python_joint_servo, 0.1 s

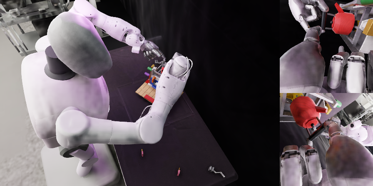R joints 81 -19 28 68 -95 37 -6, 560 52 275, -14 48 -87, -97 -25 2, 48, tips -56 -66 198, -53 -126 199, -27 -77 96, -7 -80 91, 11 -88 81. L joints 110 -48 -39 82 18 8 -4, 552 135 248, 6 -99 -10, 55 12 -83, 66, tips -57 58 196, -57 136 197, -27 77 97, -6 80 92, 12 87 83. Camera 120 -559 1063, 22 52 -83, 92 -40 -1
right.servo_j([1.420, -0.336, 0.486, 1.189, -1.656, 0.649, -0.108])
right.gripper.move(0.048)
right.move_thumb(-0.056, -0.066, 0.198)
right.move_index(-0.053, -0.126, 0.199)
right.move_middle(-0.027, -0.077, 0.096)
right.move_ring(-0.007, -0.080, 0.091)
right.move_little(0.011, -0.088, 0.081)
left.servo_j([1.913, -0.842, -0.673, 1.429, 0.316, 0.138, -0.066])
left.gripper.move(0.066)
left.move_thumb(-0.057, 0.058, 0.196)
left.move_index(-0.057, 0.136, 0.197)
left.move_middle(-0.027, 0.077, 0.097)
left.move_ring(-0.006, 0.080, 0.092)
left.move_little(0.012, 0.087, 0.083)

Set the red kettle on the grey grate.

right.servo_j([1.416, -0.336, 0.482, 1.186, -1.660, 0.644, -0.104])
right.gripper.move(0.034)
right.move_thumb(-0.056, -0.065, 0.198)
right.move_middle(-0.027, -0.077, 0.097)
left.gripper.move(0.070)
left.move_index(-0.057, 0.135, 0.197)
